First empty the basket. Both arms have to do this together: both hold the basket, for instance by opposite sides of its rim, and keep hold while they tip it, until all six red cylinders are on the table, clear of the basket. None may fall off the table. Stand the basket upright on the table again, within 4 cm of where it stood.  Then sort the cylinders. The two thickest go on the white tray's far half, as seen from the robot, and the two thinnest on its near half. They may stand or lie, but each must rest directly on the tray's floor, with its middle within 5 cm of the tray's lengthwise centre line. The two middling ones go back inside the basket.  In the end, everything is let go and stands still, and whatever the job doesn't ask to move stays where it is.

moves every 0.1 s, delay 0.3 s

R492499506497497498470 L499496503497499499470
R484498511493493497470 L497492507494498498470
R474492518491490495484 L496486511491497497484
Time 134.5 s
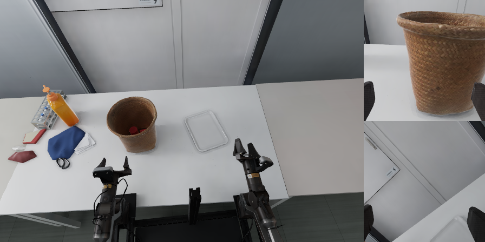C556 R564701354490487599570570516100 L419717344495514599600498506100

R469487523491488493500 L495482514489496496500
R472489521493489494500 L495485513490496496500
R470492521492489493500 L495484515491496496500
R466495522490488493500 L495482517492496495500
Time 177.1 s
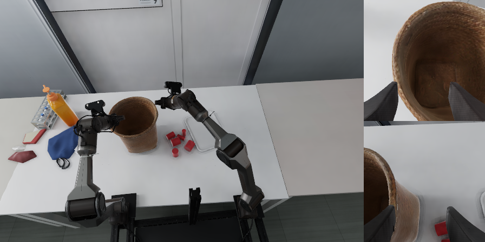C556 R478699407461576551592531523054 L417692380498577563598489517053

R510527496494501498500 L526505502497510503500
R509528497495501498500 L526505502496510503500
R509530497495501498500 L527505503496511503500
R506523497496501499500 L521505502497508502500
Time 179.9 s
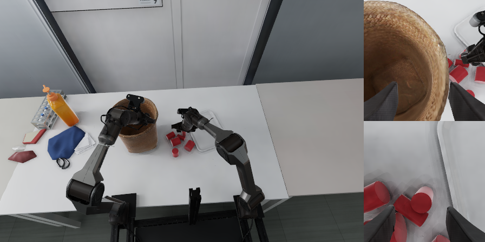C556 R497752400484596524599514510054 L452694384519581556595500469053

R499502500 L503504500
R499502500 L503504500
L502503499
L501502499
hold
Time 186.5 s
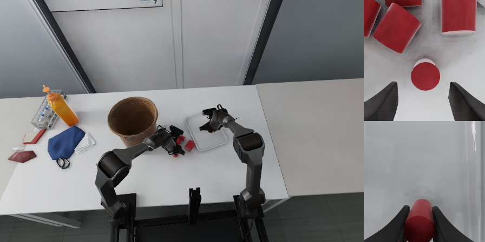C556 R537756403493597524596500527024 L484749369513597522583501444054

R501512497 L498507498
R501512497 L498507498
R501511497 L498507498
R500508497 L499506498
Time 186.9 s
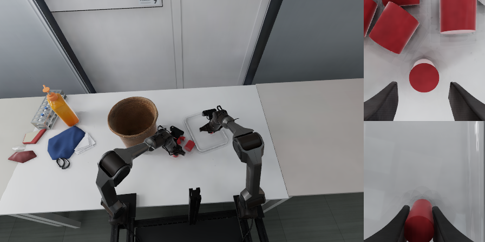C556 R537758404493597524596500527024 L484750369513597521583501444054

R501505497 L498505498
R501504497 L498504498
R501504497 L498504498
R501504497 L498504498
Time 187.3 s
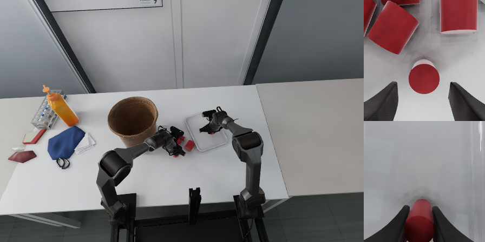C556 R537760404493597524596500527023 L484751369513597521583501444054

R500503498 L499503498
R500502498
hold
hold
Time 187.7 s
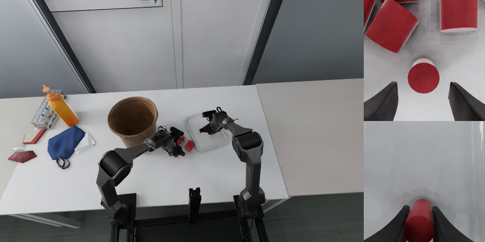C556 R537761403493597524596500527023 L484752368514597521583500444054

hold
hold
R499500500500500500521 L501504501
R500500500500500500521 L502507503
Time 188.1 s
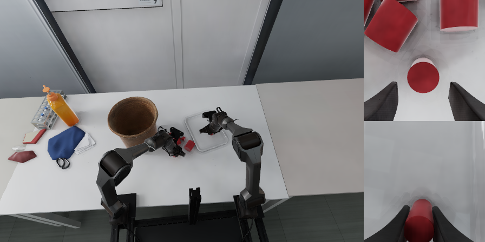C556 R537761403493597523596500527023 L484752368514597521583500444054

R500500500500500500516 L503512504
L503516504
R500488498 L503516503
R500477497 L503515503
R501468495502500501500 L502511503
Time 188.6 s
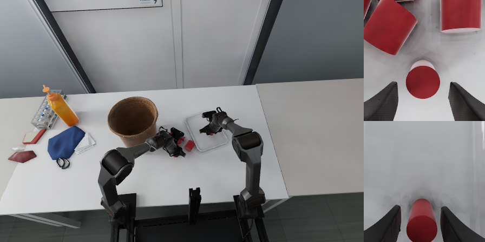C556 R537761403493597523596500527042 L485755369514597520583500444054

R501464496503500501500 L502508502
R501467497504500501500 L501506501
R502474496 L501504501
R502479497503500501500 L500504501
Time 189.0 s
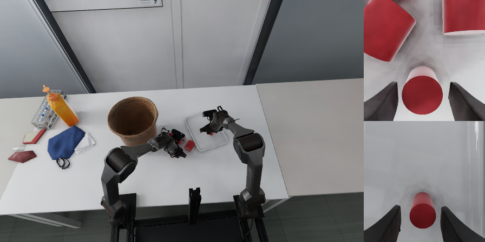C556 R537756402493597524596500527042 L485760369514597520583500444054

R501482497503499501500 L500503501
R501485497503499501500 L500503501
R502487497 L500502501
R502488498503500500500 L500502500
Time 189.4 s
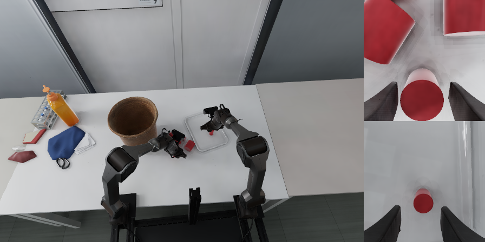C556 R537748401492596528596500527042 L485761370514597521583500444054

R502488498 L500502500
R502488498503500500500 L500502500
R502491499
R502494499
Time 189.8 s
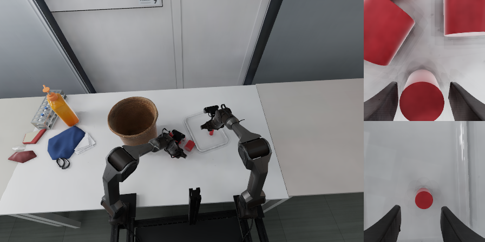C556 R537745401491595530596501528042 L486762370514597521583500444054

R502495500
R501496500
R501496500
R501496501
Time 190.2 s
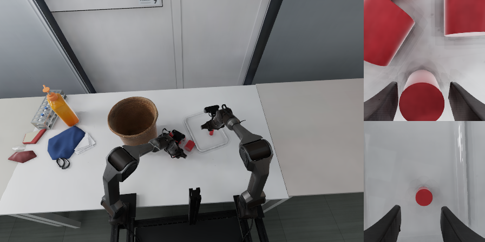C556 R537743400490594531596501528042 L486762370514597521583500444054

R501498501
hold
hold
R497500498499502501525 L500500500500500501460
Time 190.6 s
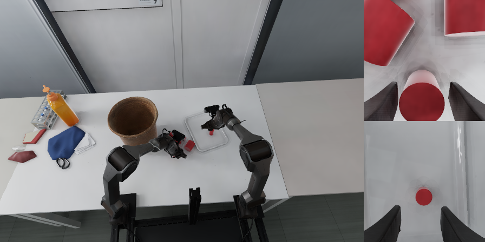C556 R537742400490594532596500528042 L486762370514597520583500444054

R493501496499505501525 L500500500500500501460
R486503493498508501512 L500500501500500500461
R481504490497511501500 L500500501500500500466
R479506488496512501500 L500500501500500500466
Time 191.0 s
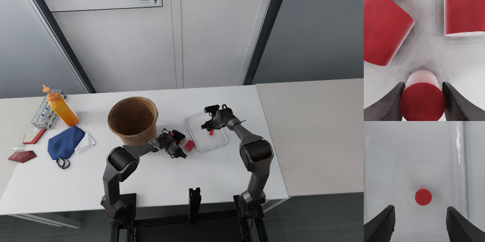C556 R537742400491594532596500527060 L486762370514597520583500444037

R480507487495513501500 L500499501500500500466
R481508487495513501500 L500486499
R481508487495514500500 L499472498
R483508489496512500500 L498459497501499499490
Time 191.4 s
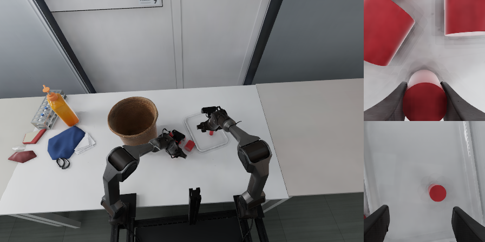C556 R532743397493595532599502516066 L486762370514597520583500444035

R486507491496511500500 L499450499502497497490
R488507492497509500500 L500447500503496496490
R492506494497506499500 L500461500502496497490
R493506494497506499500 L497462500502495496490
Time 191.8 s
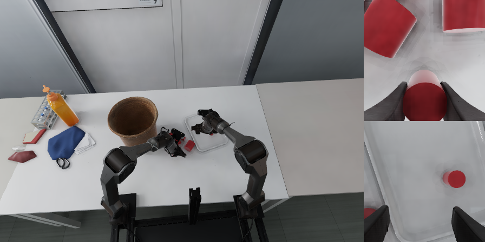C556 R526744393496595530600503502066 L485756369513597520583500444035

R492506493497507499500 L495459500503494495490
R490507492497508499500 L494452500503493494490
R492506494497506499500 L496461501503494495490
R493506494497505499500 L494461502503493495490
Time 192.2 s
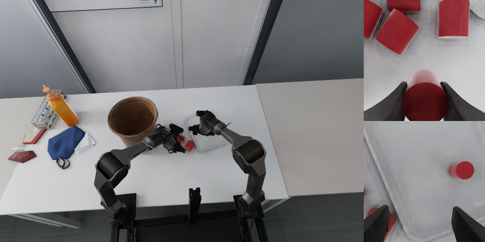C556 R523745391498596529600503494066 L485744369515596522585499448035

R493506494497505499500 L491459502503492494490
R492506493497507499500 L489453503504491493490
R494506494498505499500 L492462503503494494490
R494506494498505499500 L490463505503494494490
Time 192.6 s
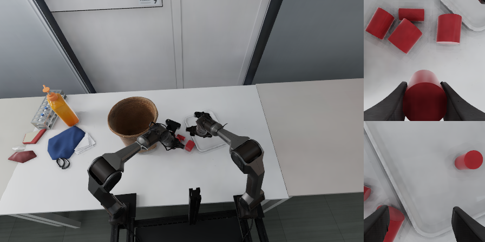C556 R520746389500596527599504488066 L483732369518595526588496453035

R493506494498505498500 L487461506503493494490
R493507493497506498500 L484454507504491492490
R495506494497504498500 L489464505503493493490
R495505494498504499500 L487465507503494493490
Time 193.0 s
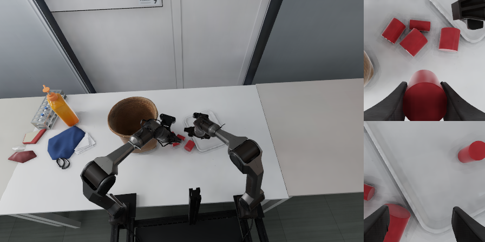C556 R518746388501596527598504482066 L480721371520593531591494459035

R494505494498505499500 L483464509504493493490
R494506494498506499500 L479459512505492492490
R495505495498504498500 L485467508504495494490
R496505495498504498500 L483469509504495494490
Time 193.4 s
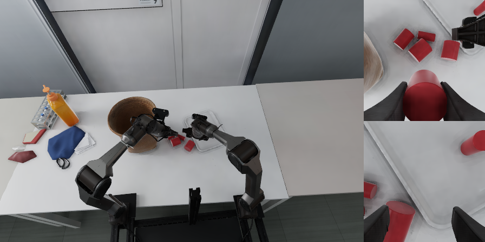C556 R516747386503596526597503477066 L475711374523590536594489467035

R496505494497504498500 L478470512504494494490
R495506493497505498500 L473467516505493493490
R493506493498505498500 L469472518504492494490
R492507492498506499500 L467480519502491495490
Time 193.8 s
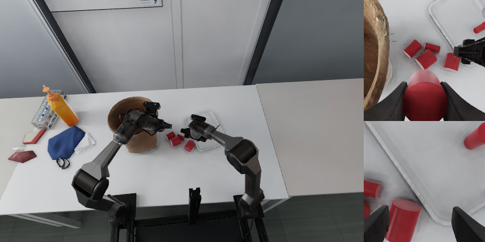C556 R513747385503596526596504473066 L469703378525587542595485474035

R495506494498504499500 L476487513501494496490
R496505494498504498500 L478500512498494497490
R495505494498505498500 L476512513495494498490
R496505495498505498500 L480515511494495498490
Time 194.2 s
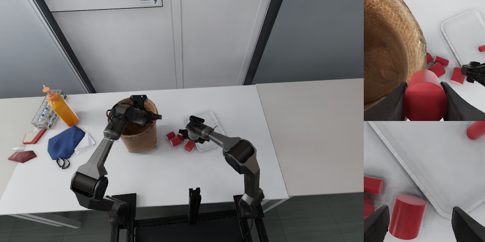C556 R511748384504597525595504468066 L458696384525585547597480484035

R496505495498504498500 L481523510492495499490
R497505494498504498500 L484530508490495498490
R497505494498504498500 L485532506489495498490
R496505494498504498500 L487536504488495498490
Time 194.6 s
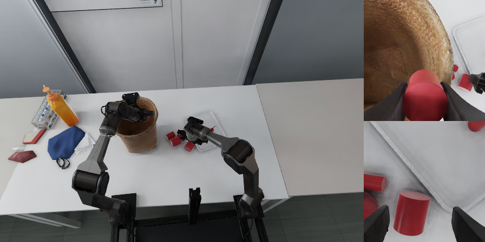C556 R509749382506597525593504464066 L450699388523586545597478493035

R496506495498504498500 L489538503488495498490
R497505495498503498500 L492534502489496498490
R497505495498503498500 L493535502489496498490
R497505494498504498500 L494537503488495497490
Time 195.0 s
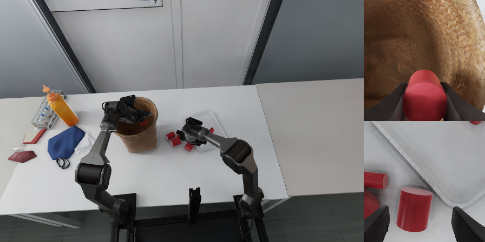C556 R507749381506597524592504460066 L445711391522591536597476502035

R498505495498503498500 L497528502491496497490
R498505495498503498500 L498529502491496497490
R498505495498503498500 L499532502490496496490
R497505494498504498500 L499535502489495496490
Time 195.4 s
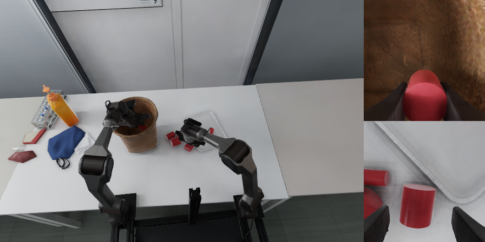C556 R506750380507597524590504457066 L442723391522594524596475511035

R497505494498504497500 L499536501489495496490
R497505495498504497500 L500532500490495497490
R497505495498503498500 L501529500491496497490
R498505495498503498500 L502526500492496497490
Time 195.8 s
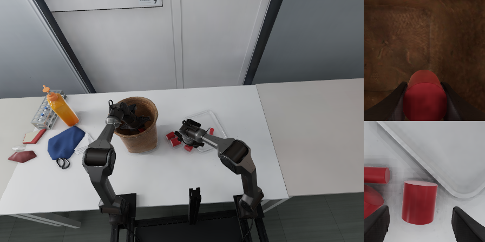C556 R505750379508597523589504454066 L441735392524596513595473518035

R498505495498503498500 L502524500493496497490
R498505495498503498500 L502522500495496497490
R498505495498503498500 L501520501496496497490
R500505495498502498500 L501513500498497498490
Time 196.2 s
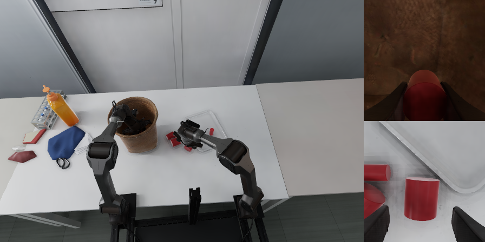C556 R503751378509597523588503452066 L441745391526596503593474524035

R500505495498502498500 L501511500
R500505496498502497500 L501511500
R500505496498502497500 L501510501
R500504496499502498500 L502509500
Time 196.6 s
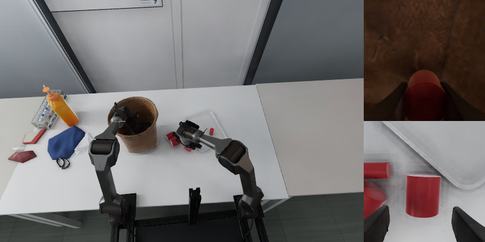C556 R502751378509597522586504450066 L441752391528596500592473528035

R501504496 L502508500
R501504496 L502507500
R501504497 L502505500
R501504496498501498500 L502506500
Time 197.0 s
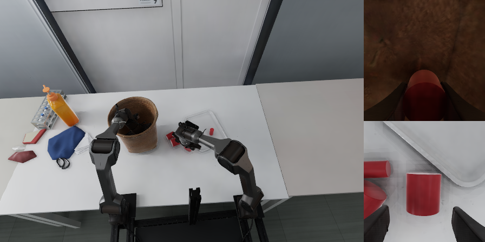C556 R502751377510597522586503448066 L441756391528596500592473529035

R500504496498501498500 L502506500
R501504496498501498500 L502505499
R501503497 L502502499
R501503498 L502500499
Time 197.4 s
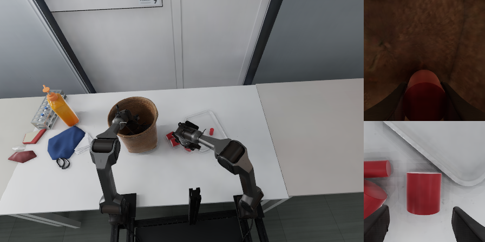C556 R502751377510597522585503448066 L441758391528596500592473529035

R501503498 L502500499
R501502498 L502499499
R500502498 L502499499
L502499500
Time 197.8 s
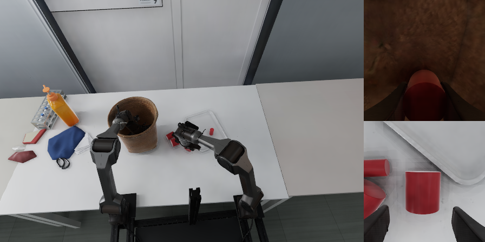C556 R502752376510597522585503448066 L441759391528596500592473529035

hold
hold
hold
hold
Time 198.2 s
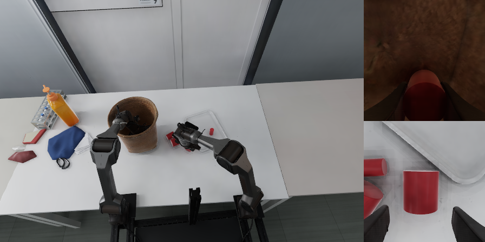C556 R502752376512597521585501447066 L442759391529596500592472529035

R502502503 L500499500499500500515
R503505505500499500500 L500499500499500500515
R504509507 L500499500499500500512
R505512509
R505514509 L500485501
R505515508 L500472500
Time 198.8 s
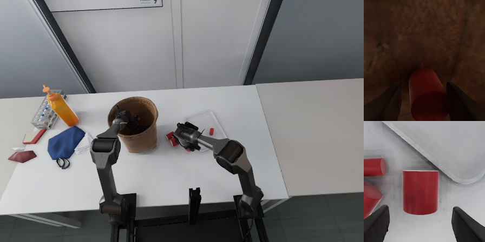C556 R502753376512597520585500447066 L442759391529596500592472529047

R504514505 L497460500505502502500
R504512504 L494454501510504505500
R504510504 L493457501511505507500
R504509504 L492458502513505508500
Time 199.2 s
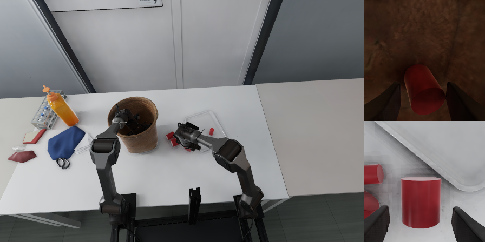C556 R503757378512597520584500446066 L442755392529596500591472529048

R505509504 L492457501514506508500
R505508504 L493462501513505507500
R504508504 L492462500512505507500
R504508504 L491460499512505507500
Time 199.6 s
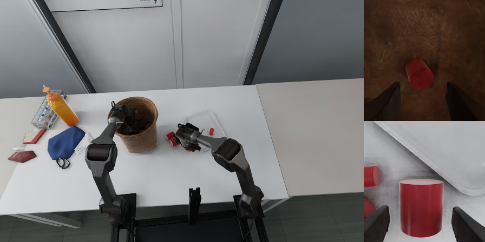C556 R503759378512597520585500447066 L440740393523597512595475521048

R504507503 L491458499513505508500
R505507503 L491455500515506508500
R505507503 L491455500515506508500
R504506503 L491459500513505508500
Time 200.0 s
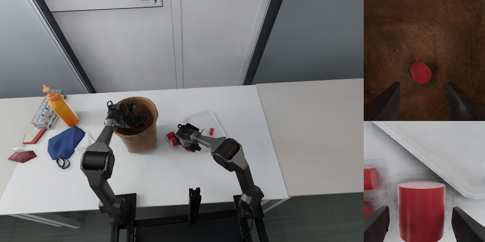C556 R503761379512597520585500447066 L438728393517596524597480513048

R504505503 L493470500510504506500
R504504503 L494476500508503505500
R504504503 L495479499507503505500
R504504502 L496479500507503505500
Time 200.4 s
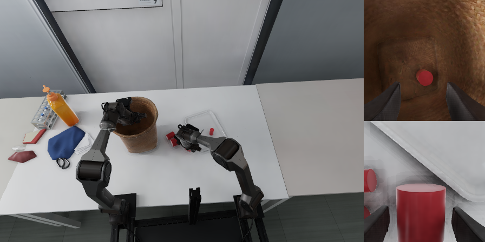C556 R504763379512597520585500447066 L435715393511592537599486505048

R504504502 L496480500507503504500
R504503502 L496482500506502503500
R504503502 L496484501505502503500
R503503502 L496485501505502503500
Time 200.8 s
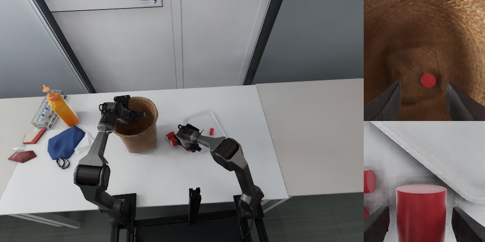C556 R504763379512597520585500447066 L434709393509590543599490501048

R502502502 L496486501505502503500
L496486500505501503500
L497488501504501503500
L498490501503501502500
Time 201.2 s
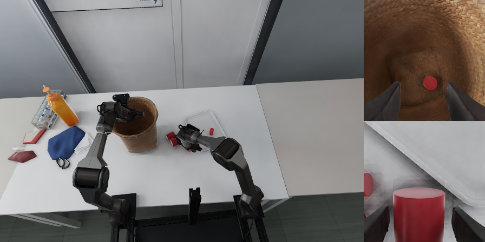C556 R504764380512597520585500447066 L434705393508588546600492499048

L499492501503500501500
L499494501
L499495500
L498496501
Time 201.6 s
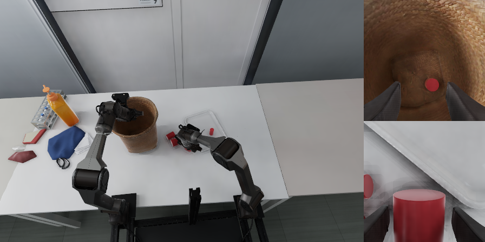C556 R505764380512597520585500447066 L433703393507587548600494498048

L499496501
L499497501
L500498501
hold
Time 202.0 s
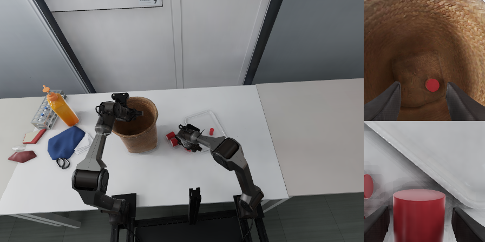C556 R505764380512597520585500448066 L433703392506587549600494498048

hold
hold
hold
hold
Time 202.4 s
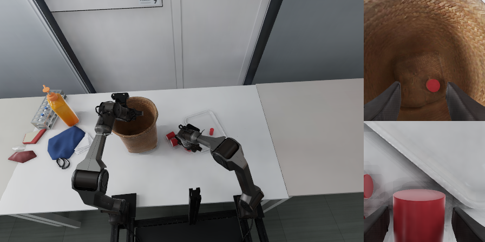C556 R505764380512597520585500448066 L433702393506587549600495498048

R500500500500499500460 L500500500500500500522
R500500500500499500460 L500500500500500500522
R500500500500500500460 L500500500500500500510
R500500499500500500460
R500500500500500500460
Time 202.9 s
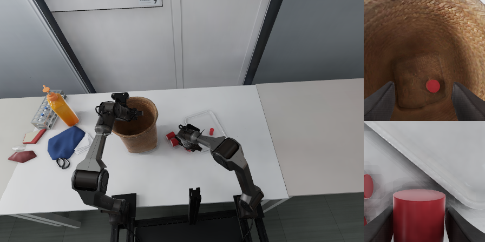C556 R505764380512597520585500448049 L433702393506587550600495498064

R500500500500500500460
hold
hold
hold
